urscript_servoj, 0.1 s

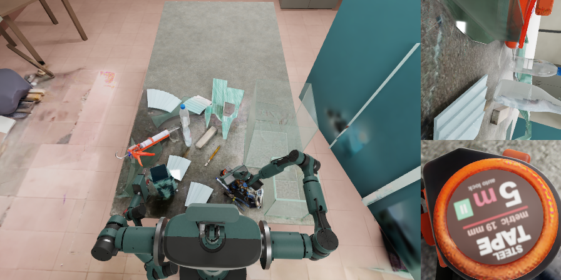R joints -7 89 123 87 22 -29 -70, 454 -78 33, 40 30 -87, 59 -80 0, 67. L joints -59 -121 92 -144 -6 47 -56, 401 408 98, 93 -3 -38, 38 2 93, 86. Camera -128 -9 1357, 53 3 -85, 3 -100 -1
servoj([-0.1220, 1.5460, 2.1510, 1.5177, 0.3889, -0.5094, -1.2265]) # right
rq_move(55) # right
servoj([-1.0224, -2.1115, 1.6041, -2.5084, -0.1072, 0.8171, -0.9746]) # left
rq_move(0) # left

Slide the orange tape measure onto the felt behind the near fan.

servoj([-0.0877, 1.5509, 2.1509, 1.5365, 0.4195, -0.5043, -1.2349]) # right
rq_move(176) # right
servoj([-1.0283, -2.1123, 1.6036, -2.5123, -0.1029, 0.8255, -0.9779]) # left
